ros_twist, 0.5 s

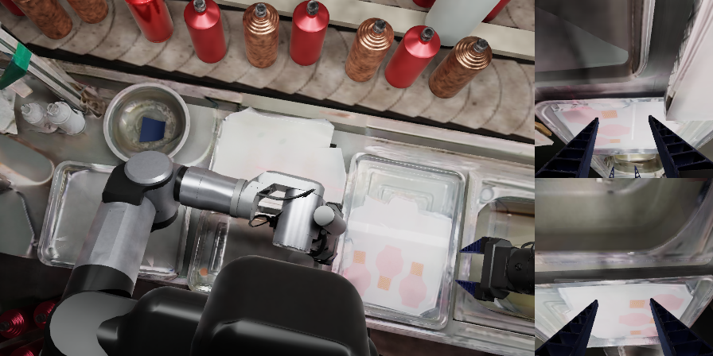R 235 -426 59, 1 27 -96, -100 1 0, 65. L 240 -139 60, -1 -33 -94, 100 -1 -1, 65. Camera 142 1 1076, 20 4 -98, 20 -98 0

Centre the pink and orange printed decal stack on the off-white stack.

right_twist: {linear: {x: 0.000, y: 0.000, z: 0.000}, angular: {x: 0.00, y: 0.00, z: 0.00}}
right_gripper: {position: 0.065}
left_twist: {linear: {x: -0.001, y: -0.004, z: -0.003}, angular: {x: 0.00, y: 0.00, z: 0.00}}
left_gripper: {position: 0.065}
